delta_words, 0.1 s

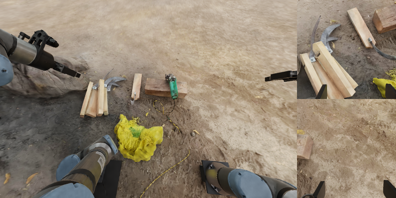R 628 383 328, 3 87 49, 100 -1 -5, 88. L -400 361 370, 16 91 38, 90 3 -44, 88. Camera 900, -2 87 50, 100 2 0

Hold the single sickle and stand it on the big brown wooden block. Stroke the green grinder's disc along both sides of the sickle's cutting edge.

R left 56 down 58 away 91 tipaway 3 ccw 1 tipright 1 L right 19 down 46 away 60 tipnear 3 cw 24 tipleft 2
